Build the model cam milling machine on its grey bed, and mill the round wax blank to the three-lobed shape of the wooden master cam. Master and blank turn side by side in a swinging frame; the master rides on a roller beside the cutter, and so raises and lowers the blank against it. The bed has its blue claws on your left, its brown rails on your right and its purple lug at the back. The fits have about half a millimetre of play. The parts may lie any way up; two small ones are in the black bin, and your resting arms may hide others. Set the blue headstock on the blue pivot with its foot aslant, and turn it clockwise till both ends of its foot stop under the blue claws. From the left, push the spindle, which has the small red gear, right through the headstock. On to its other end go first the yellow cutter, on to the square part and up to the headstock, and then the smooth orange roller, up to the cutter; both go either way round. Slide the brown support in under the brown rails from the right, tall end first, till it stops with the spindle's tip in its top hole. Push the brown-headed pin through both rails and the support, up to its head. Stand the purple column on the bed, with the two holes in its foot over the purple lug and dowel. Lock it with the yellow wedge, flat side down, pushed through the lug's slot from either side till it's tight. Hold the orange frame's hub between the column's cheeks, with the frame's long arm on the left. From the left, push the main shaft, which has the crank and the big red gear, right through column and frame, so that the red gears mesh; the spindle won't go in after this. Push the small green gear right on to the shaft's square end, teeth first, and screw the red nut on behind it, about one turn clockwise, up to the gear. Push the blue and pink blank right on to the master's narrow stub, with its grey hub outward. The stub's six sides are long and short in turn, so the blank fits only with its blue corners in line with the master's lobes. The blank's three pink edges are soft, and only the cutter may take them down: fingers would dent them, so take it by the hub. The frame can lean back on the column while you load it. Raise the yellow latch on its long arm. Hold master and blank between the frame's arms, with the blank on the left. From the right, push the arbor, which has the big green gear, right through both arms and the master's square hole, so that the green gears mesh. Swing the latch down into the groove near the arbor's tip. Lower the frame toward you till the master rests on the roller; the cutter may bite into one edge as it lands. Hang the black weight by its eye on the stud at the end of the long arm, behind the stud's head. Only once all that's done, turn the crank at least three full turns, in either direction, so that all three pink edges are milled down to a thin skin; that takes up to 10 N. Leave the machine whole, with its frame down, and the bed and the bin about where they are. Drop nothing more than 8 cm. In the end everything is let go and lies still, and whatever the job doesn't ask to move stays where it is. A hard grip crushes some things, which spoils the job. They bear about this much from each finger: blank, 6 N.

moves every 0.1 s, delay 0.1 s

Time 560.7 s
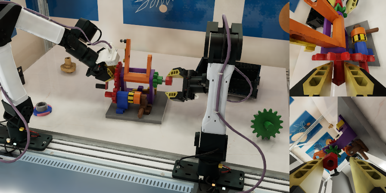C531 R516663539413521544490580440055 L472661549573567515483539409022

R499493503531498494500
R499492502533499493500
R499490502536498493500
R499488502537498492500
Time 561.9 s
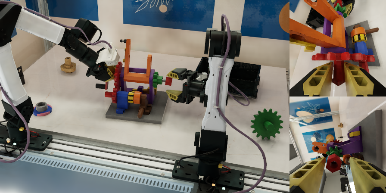C531 R516662542413506549500599487055 L472661549573567515483539409022

R497490495511498498500
R498491497510499498500
R499492499508499498500
R500492501507500499500
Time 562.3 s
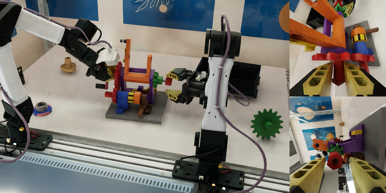C531 R515661541412505548501600492055 L472661549573567515483539409022

R500494501505500499500
R500496501503500500500
hold
hold
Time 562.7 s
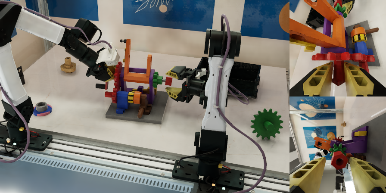C531 R515659541412503548502600498055 L472661549573567515483539409022

hold
hold
hold
hold
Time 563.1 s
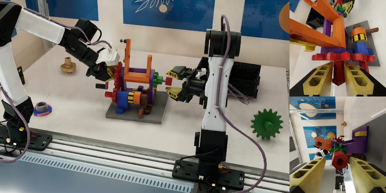C531 R515659541412503548502600498055 L472661549573567515483539409022

hold
hold
R500500500503502498460
R499499499505503496460
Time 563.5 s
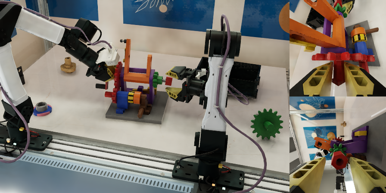C531 R515659541412503548501600497046 L472661549573567515483539409022

R500499499505503496464
R500497499506502496471
R500497499504502497471
R500497499503502498471
